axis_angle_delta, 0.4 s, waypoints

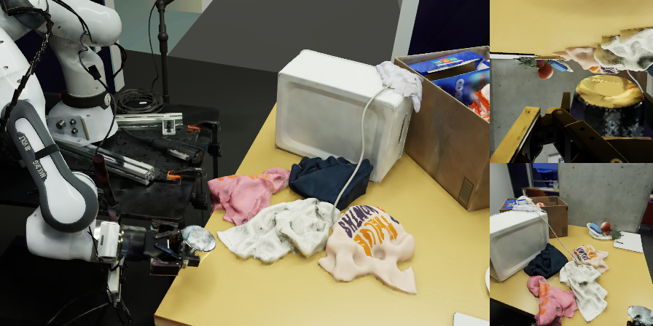R 425 -438 94, 92 30 -26, -31 95 0, 70. Camera 646 -1210 876, -12 82 -57, 99 16 2

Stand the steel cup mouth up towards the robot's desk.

position: 0.6 -0.6 -4.6; rotation: 0.27 -0.96 -0.10 7.3; gripper: 3.0
